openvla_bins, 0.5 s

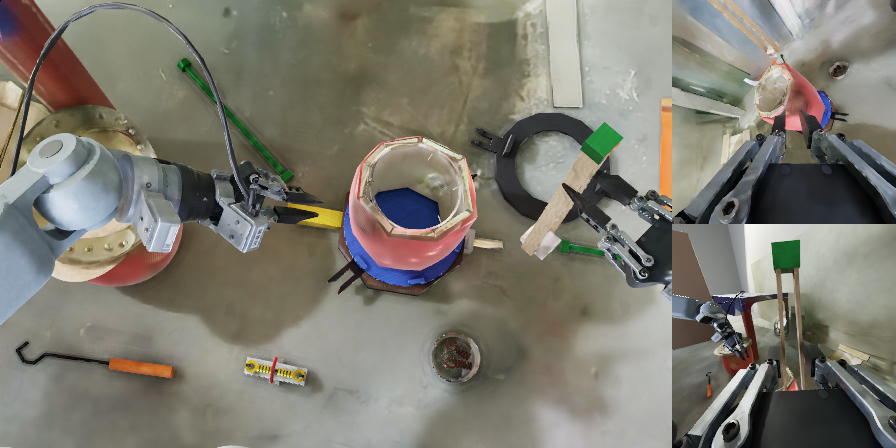R 249 -43 780, -69 -67 28, 72 -68 15, 28. L -28 -21 963, 83 7 56, -36 82 44, 19. Camera 1247, 0 -23 -97

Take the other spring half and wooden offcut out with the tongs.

131 154 173 128 130 134 0 128 128 128 128 128 128 46
